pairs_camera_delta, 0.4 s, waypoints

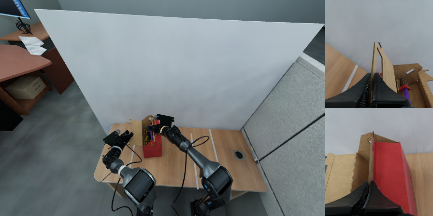R -44 124 831, -42 -1 91, 89 22 41, 2. L -225 156 835, 12 -46 88, 77 -52 -37, 6. Camera 924, 3 -69 -72

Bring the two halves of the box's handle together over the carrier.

R: position x=+1 y=+1 z=+0 rotation rx=-0.4 ry=+0.3 rz=-0.2 grip=+24 | L: rotation rx=+0.1 ry=-0.1 rz=-0.1 grip=-5
